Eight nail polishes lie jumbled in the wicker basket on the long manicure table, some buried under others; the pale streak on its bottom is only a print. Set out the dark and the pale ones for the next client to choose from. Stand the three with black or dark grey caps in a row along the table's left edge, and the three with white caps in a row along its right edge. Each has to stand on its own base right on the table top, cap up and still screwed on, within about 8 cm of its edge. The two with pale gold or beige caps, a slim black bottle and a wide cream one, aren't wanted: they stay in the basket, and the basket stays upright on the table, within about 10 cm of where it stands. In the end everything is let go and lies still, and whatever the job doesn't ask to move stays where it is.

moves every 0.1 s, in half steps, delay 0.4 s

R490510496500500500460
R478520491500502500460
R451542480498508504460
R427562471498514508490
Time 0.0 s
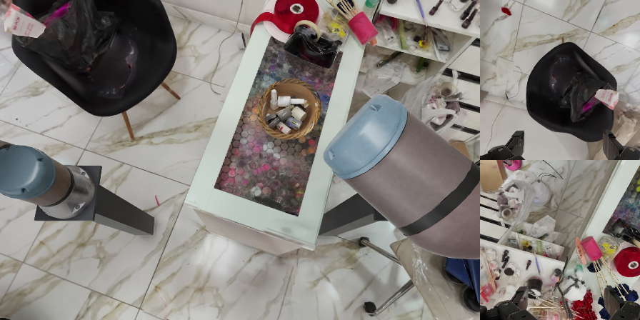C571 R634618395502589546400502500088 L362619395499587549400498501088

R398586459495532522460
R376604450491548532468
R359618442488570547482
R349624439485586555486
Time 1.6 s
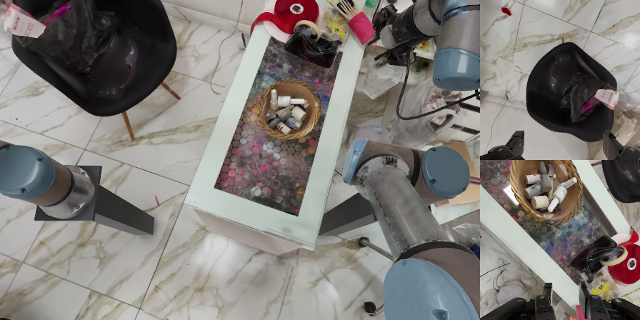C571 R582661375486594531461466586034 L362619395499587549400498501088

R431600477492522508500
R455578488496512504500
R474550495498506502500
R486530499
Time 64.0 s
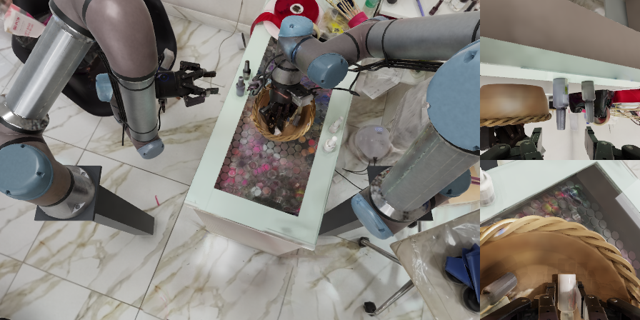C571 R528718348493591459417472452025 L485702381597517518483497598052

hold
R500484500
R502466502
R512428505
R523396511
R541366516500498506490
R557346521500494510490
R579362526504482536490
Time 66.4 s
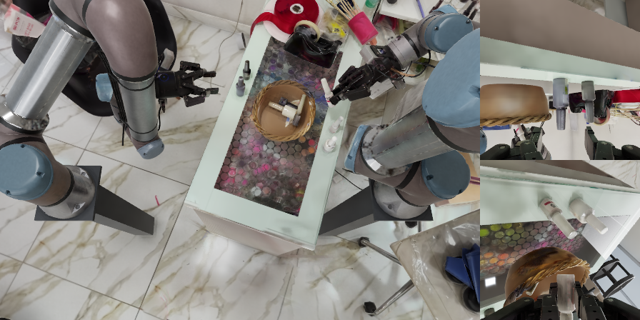C571 R565693361423556469502453412022 L485702381597517518483497598052

R532604505534504534490
R516570499519504519490
R506542498508502510490
R502522498
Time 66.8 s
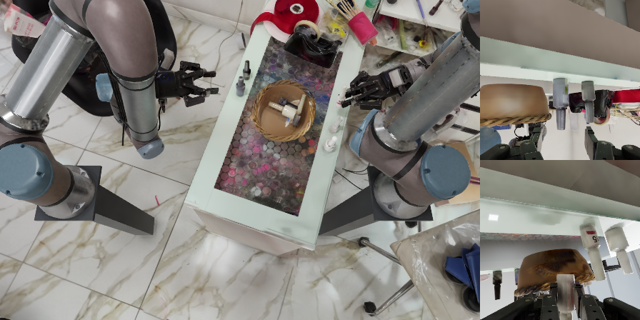C571 R576704365407531479517485403022 L485702381597517518483497598052

R500510498
R498504498
hold
hold
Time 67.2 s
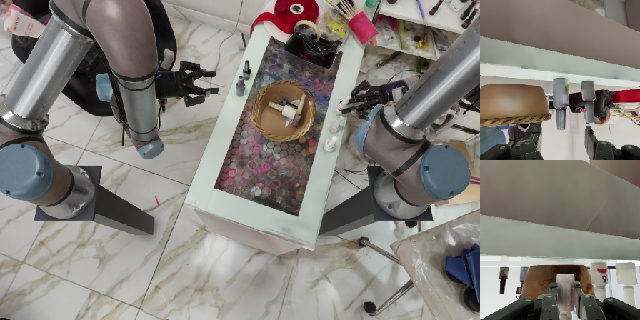C571 R579714366404523483516498401022 L485702381597517518483497598052

hold
hold
hold
hold
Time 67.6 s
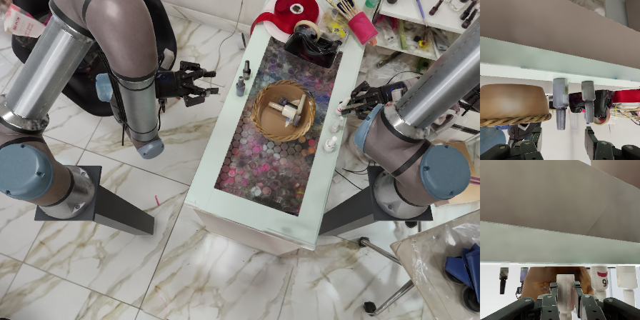C571 R579715366404522484516498401022 L485702381597517518483497598052

R500504500 L514490493500500502483
R500506500 L528480489502500504483
R502508500 L553466480507500522483
R502510500 L573454473512500537490
R502508500 L581452470519502555500
R500508500 L581454468521502567500
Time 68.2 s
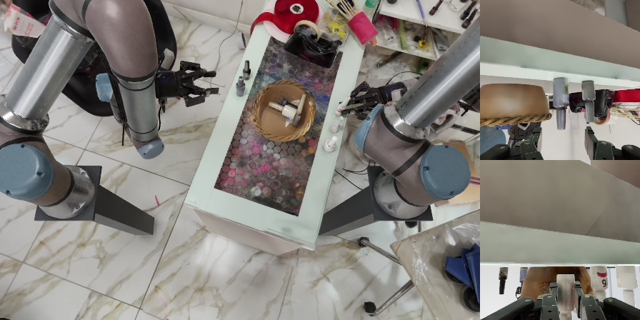C571 R578715365404522484516498401022 L486701381597518518483497598052

R500506500 L573460469523506573500
L567464469524508577500
R500502500502500500524 L563466467524510579500
R500500500502500500524 L563466469522512579500
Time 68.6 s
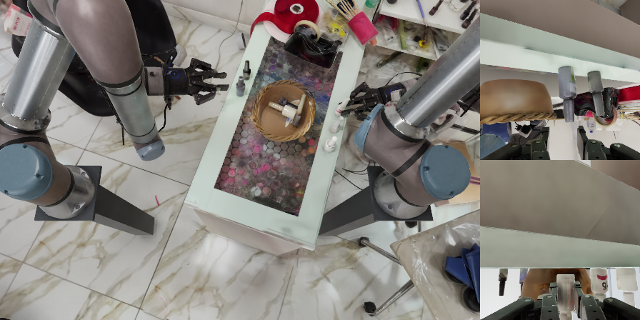C571 R579716365404522483517498401022 L494696378594529519483491598034

R502500500502500500524 L565466469522516581500
R502500500502500500524 L567466469520518583500
R514488503500500500523 L571468467516522587500
R526476505500500500509 L574468465514524591500
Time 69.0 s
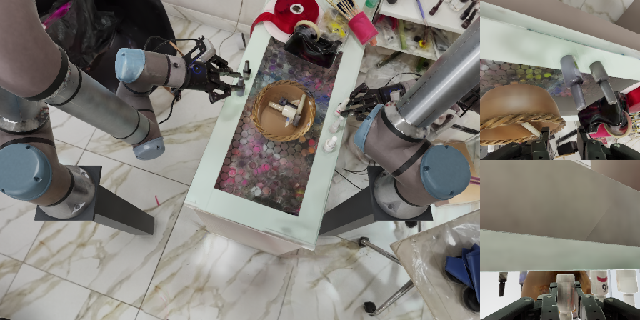C571 R578717365404522483517498401022 L503692375581555520491478597034

R551454510 L580472462510528596500
R573436513 L584476460507530598500
R585430514 L594490458503532598500
R589428516 L602506455499534598500
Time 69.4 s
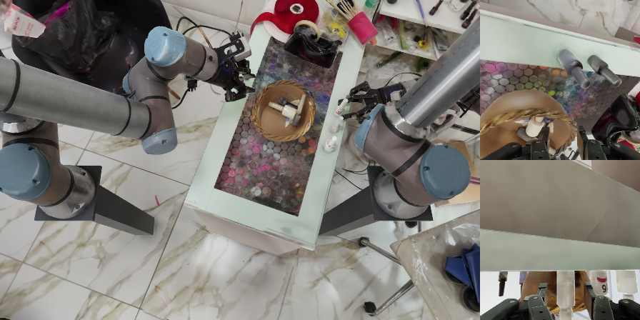C571 R579716365404522484516499401046 L512689371559578521507470595034

R579440512 L594530462498528578500
R567450511 L583552468497522560500
R546466508 L559560479498514538500
R528480505 L539564488499508522500
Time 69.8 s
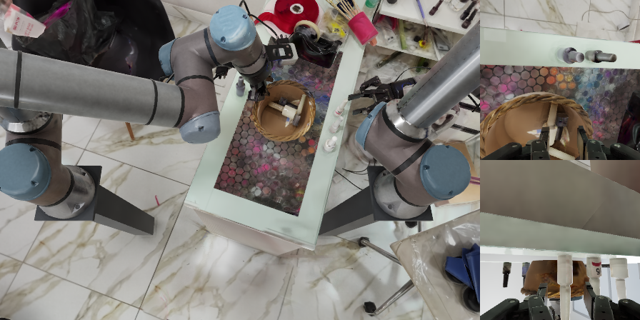C571 R586710367404522484516499401046 L523687366527595518530474592034

R516488503 L522548495499504512500
R508494502 L512534497
R504496500 L506520500
L504512500
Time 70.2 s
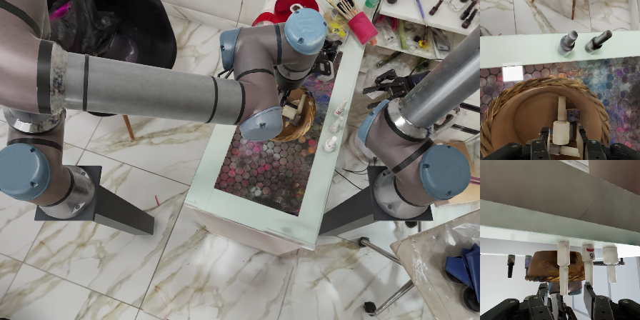C571 R594704368404522484516499401046 L533692362501599516544485588034

L502506500
L502504500
hold
hold
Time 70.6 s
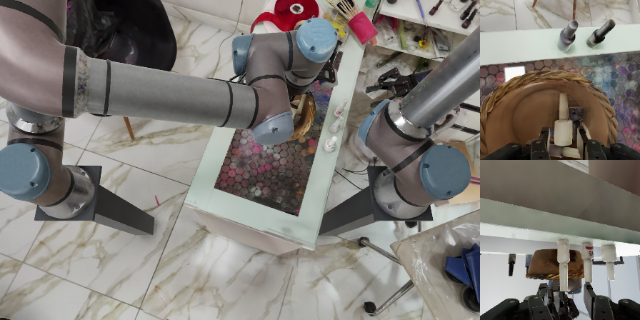C571 R596703368404522484516499401046 L535696362498599515546487588034

hold
hold
hold
L486516507508500500489
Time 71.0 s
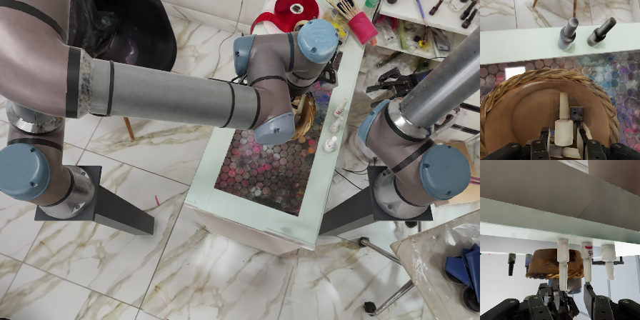C571 R596703368404522484517499401046 L535697362498599515546488588034

L475534513514500499489
L465558522520498499489
L459574526522498497490
L463580526520498497500
L469580525516500497500
L479572521510500500500
